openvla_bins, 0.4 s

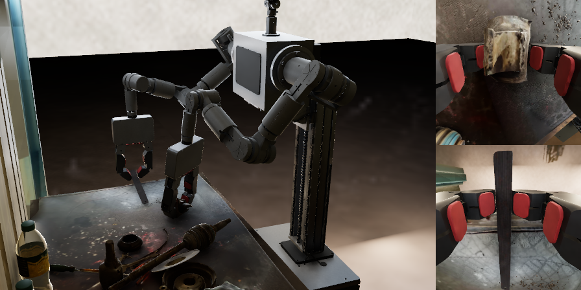R -373 148 2078, 0 94 34, 95 -11 30, 3. L -153 247 1761, -14 89 43, 55 -29 78, 59. Base. Camera 856, 0 -94 -34

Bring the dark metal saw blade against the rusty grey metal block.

133 104 117 116 122 123 0 128 128 128 128 128 128 114 128 128 128
